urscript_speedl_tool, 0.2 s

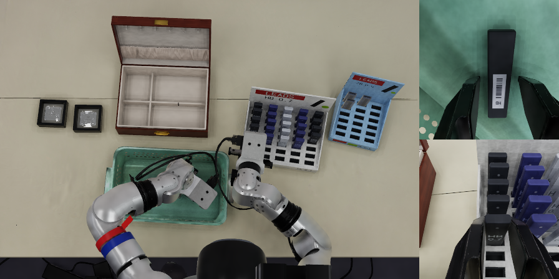R 102 1277 380, 13 46 88, 99 0 -14, 19. L -67 1351 269, -1 100 -1, -57 -1 -82, 34. Camera 1367, 0 96 28, 100 0 0

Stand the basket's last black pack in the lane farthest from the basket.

speedl(in_tool([0.000, 0.000, 0.000, 0.00, 0.00, 0.00]), a=5) # right
rq_move(235) # right
speedl(in_tool([-0.001, -0.003, -0.003, 0.01, -0.01, -0.01]), a=5) # left
rq_move(148) # left
